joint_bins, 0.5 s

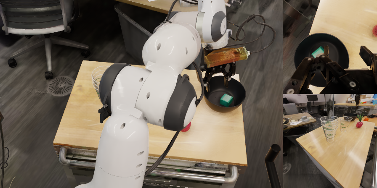R joints -17 21 -4 -92 -16 102 -36, 549 -282 148, -27 -21 -94, -34 93 -11, 66. Camera -281 -107 1033, 65 8 -75, 12 -99 0

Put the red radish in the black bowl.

130 67 125 49 160 171 232 191
